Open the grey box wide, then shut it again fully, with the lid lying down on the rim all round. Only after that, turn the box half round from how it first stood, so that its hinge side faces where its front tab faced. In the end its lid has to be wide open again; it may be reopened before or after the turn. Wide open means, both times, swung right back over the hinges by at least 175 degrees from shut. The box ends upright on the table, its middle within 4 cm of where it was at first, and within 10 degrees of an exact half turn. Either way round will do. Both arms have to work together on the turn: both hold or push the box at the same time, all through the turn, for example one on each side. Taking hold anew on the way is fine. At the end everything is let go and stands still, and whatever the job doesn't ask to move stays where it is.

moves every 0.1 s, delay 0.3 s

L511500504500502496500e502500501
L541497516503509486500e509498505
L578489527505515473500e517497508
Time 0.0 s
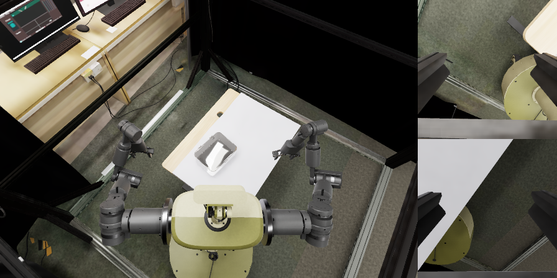C562 R611814383498600500600502503079e637777341 L405816384502600496600498502080e387780344

L607473533508519463500e523494511
L622451533511520457500e527493512
L621431529512517455500e528492512
L604420523511513457500e526492510
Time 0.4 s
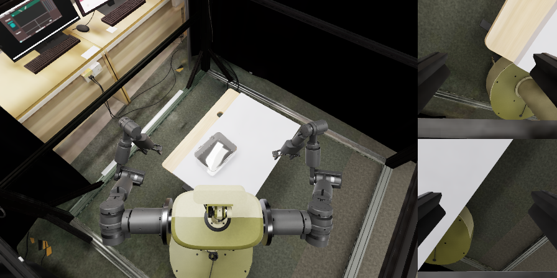C562 R611814383498600500600502503079e637777341 L427814392528596497595472487079e392780346

L577425517509509465500e521492508
L544448510506505478500e513495505
L516477504503502491500e505498502
L503493501
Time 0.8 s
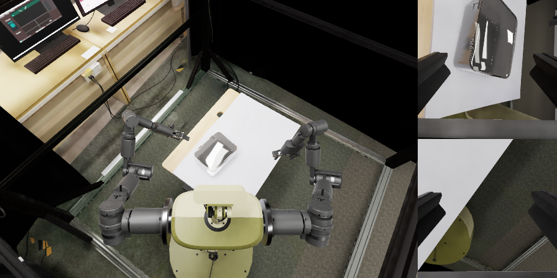C562 R611814383498600500600502503079e637777341 L473787403578562498557427461079e402777350

L501497500
L501496500
L500496500
L500498500
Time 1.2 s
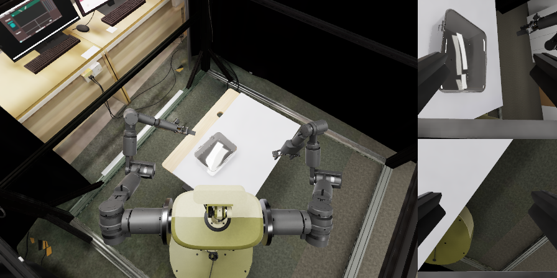C562 R611814383498600500600502503079e637778341 L481778404586551497545422457079e405776351

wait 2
R494503501501501501500e498503499
R479510505503503504500e492510496
R458519508504505509500e485518491
R437524509505508515500e478526485
R420523507506511519500e472531479
R408518503505513523500e468534474
R402510499502515527500e466533469
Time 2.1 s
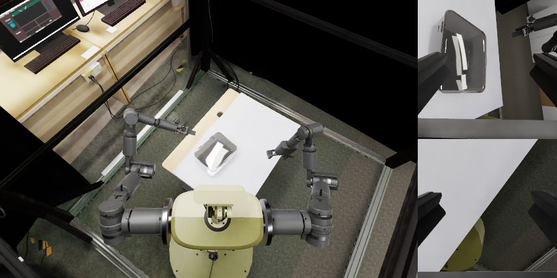C562 R599820386489599505599512496079e632783338 L481778404586551497545422457079e405776351

R404499495500517529500e466530466
R411488493498518529500e467526465
R423481493495517528500e469521467
R439477494494514524500e473515471
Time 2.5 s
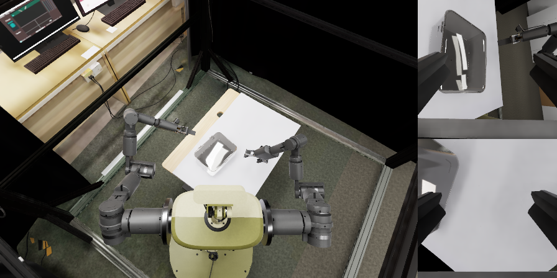C562 R560826387457589516586545476079e620796327 L481778404586551497545422457079e405776351

R457479495495511518500e480510477
R475486498498507511500e489506485
R491495499499502505500e496503493
R498499499
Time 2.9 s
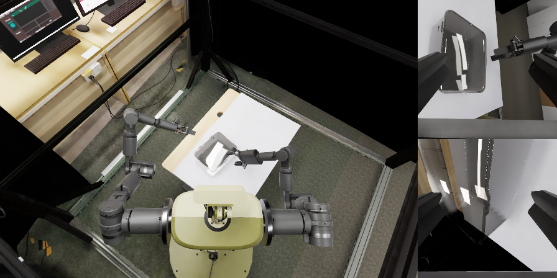C562 R531818385432570525556570455079e608804315 L481778404586551497545422457079e405776351

hold
hold
hold
R501506499
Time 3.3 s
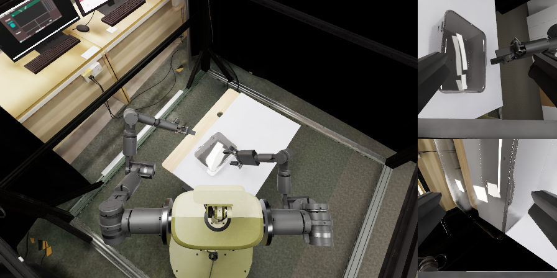C562 R527815385429565527548573452079e606805312 L481778404586551497545422457079e405776351

R501512497
R501513497
R496508502
R492505508
R491504510e501497508
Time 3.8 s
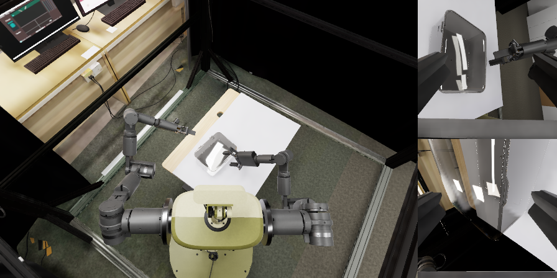C562 R527818384428564526548573452079e606806310 L481778404586551497545422457079e405776351

R490503509e502496509
R492500508
R493496507
R495490505
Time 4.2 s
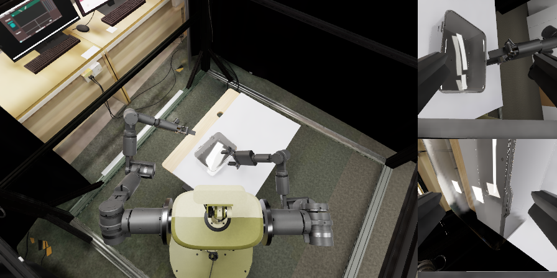C562 R524820387428564526548573452079e605806311 L481778404586551497545422457079e405776351

R497487503
R499492502
R499491501
R499488500e505495511
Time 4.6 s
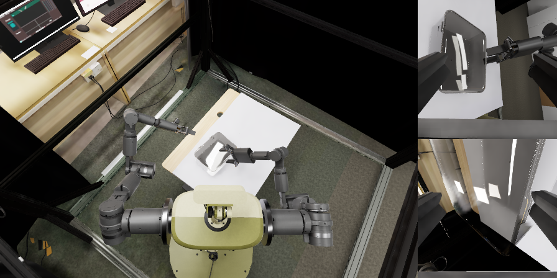C562 R522818389428564527548573452079e604804314 L481778404586551497545422457079e405776351

R499486501e506494513
R499487502
R499486502
R498485502
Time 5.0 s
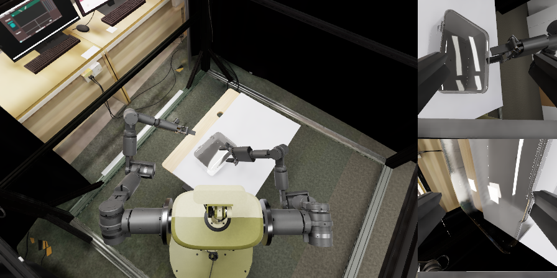C562 R521814390428565526548573451079e604803318 L481778404586551497545422457079e405776351

R497486503
R497487503
R497487503e503492513
R497486503e504491514
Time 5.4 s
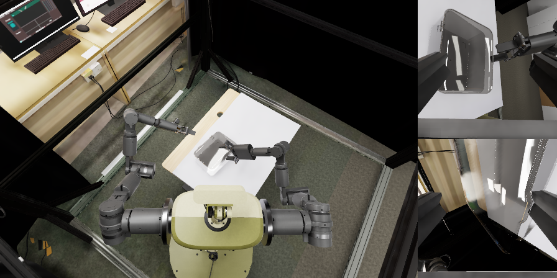C562 R520808391428565527548573452079e604800322 L481778404586551497545422457079e405776351

R497486504
R496487504
R496487504
R495487505
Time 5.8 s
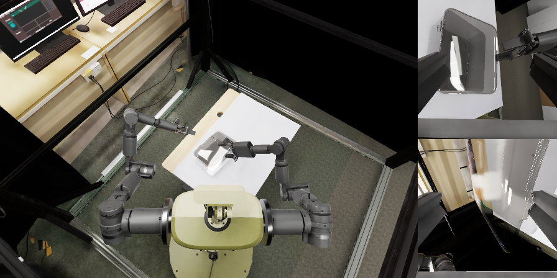C562 R519802392428564527548573452079e604798327 L481778404586551497545422457079e405776351

R495487505
R495487505e500490513
R495487505e501489513
R494487505
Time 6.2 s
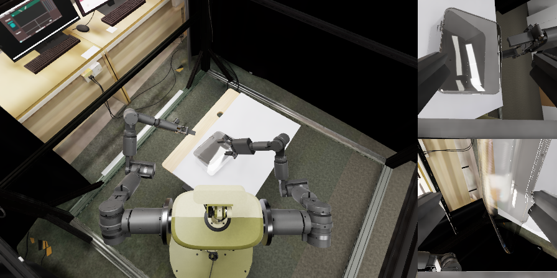C562 R518797393428564527548573452079e602795331 L481778404586551497545422457079e405776351

R494488506
R493489506
R493489506
R494488506
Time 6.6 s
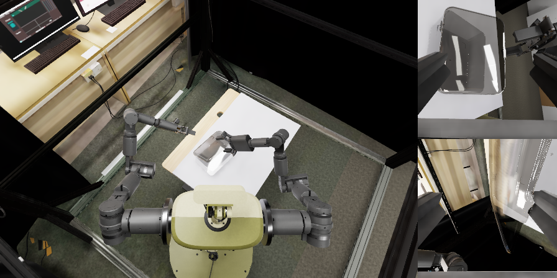C562 R515792396428564527548573452079e601790336 L481778404586551497545422457079e405776351

R497493504
R495493505e501492508
R493492506e500490510
R493490508
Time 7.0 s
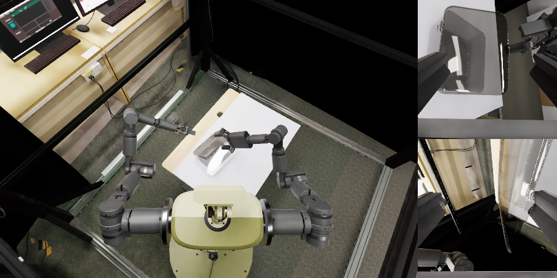C562 R513787398428564527548574452079e599787340 L481778404586551497545422457079e405776351

R493490508
R492489507
R492490507
R496495504
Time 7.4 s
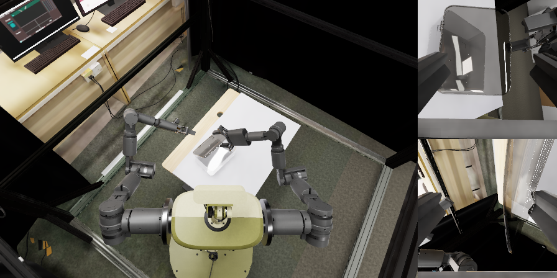C562 R511785400428565526548573452079e598784343 L481778404586551497545422457079e405776351

hold
hold
hold
R496497503
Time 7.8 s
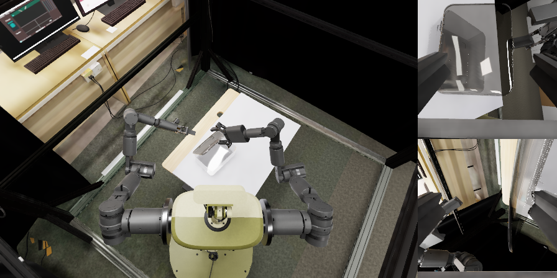C562 R508781403428564526548573452079e596780346 L481778404586551497545422457079e405776351

R492494507 L501501500
R491492509 L502501500
R491492509
R491492508 L502501500
R492492508 L502501499
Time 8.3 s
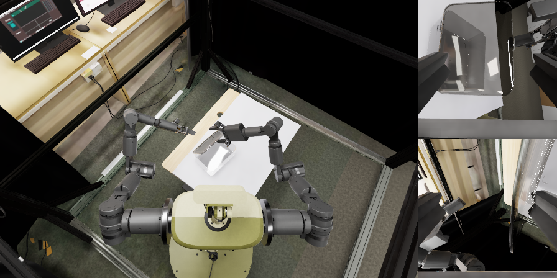C562 R506780405428564526548573451079e594779347 L481778404586551497545422457079e405776351

R492494508 L502501499
R491495509
R490495509 L501501500
R490495509 L502501500
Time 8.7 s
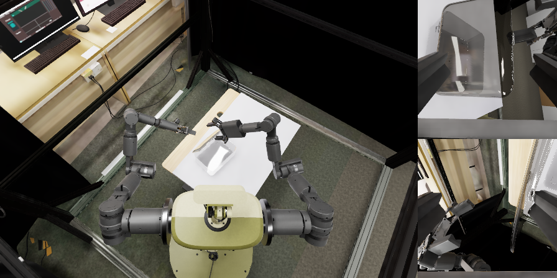C562 R502777408428564526548573451079e591775349 L481778404586551498545422457079e405776351

R490495509 L502501499
R493496507 L501501499
R493497507e501491506
R491498509e501489506
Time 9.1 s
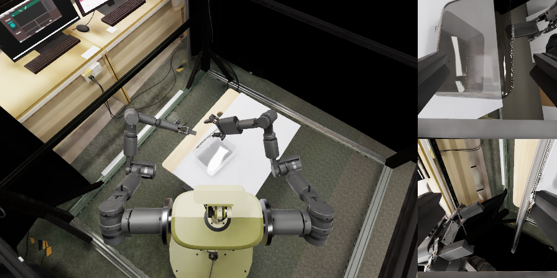C562 R499775411428564526548573451079e588771351 L482778404586551498545422457079e406776351

R490497510
R490498510
R489498509
R492498507
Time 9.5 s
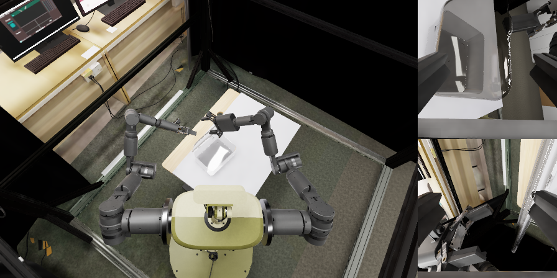C562 R495774415428564526548573452079e587768353 L482778404586551498545422456079e406776351

R493499507
R491500509e501489505
R490501510e501488506
R490500510
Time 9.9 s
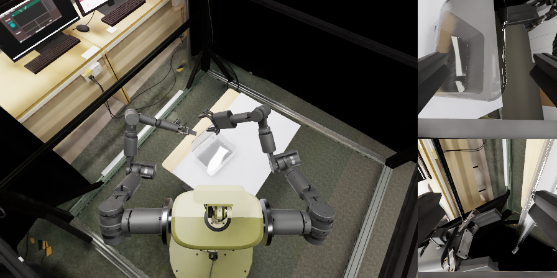C562 R491773419428564526548573451079e585764354 L482778404586551498545422456079e406776351

R490500510
R492499507
R497500502 L496501504499499499500
Re506496503 L492503508498498497500
